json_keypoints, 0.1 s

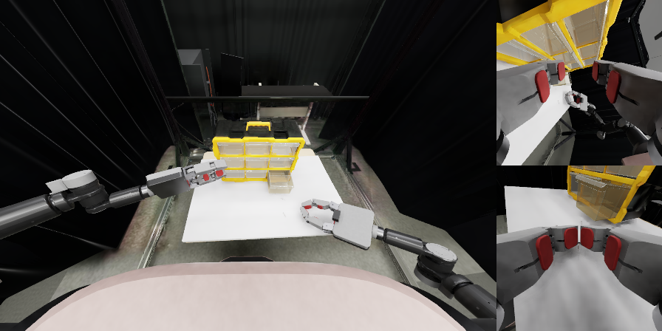R 372 -263 29, 53 75 -39, 84 -54 11, 5. L 459 99 223, 44 -90 -9, -24 -21 95, 61. Base. Camera 78 -1 675, 66 -1 -75, -1 -100 0
{"right": {"points": [308.5, -353.1, 76.6, 362.2, -256.6, 28.0, 382.7, -269.8, 30.8]}, "left": {"points": [406.8, 206.2, 233.2, 449.6, 90.3, 261.1, 468.6, 106.9, 184.7]}, "base": [0.0, 0.0, 0.000]}

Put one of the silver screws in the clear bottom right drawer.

{"right": {"points": [306.9, -353.1, 71.6, 363.1, -255.6, 28.3, 382.6, -268.7, 30.7]}, "left": {"points": [406.7, 206.2, 233.3, 449.5, 90.4, 261.2, 468.5, 107.0, 184.9]}}
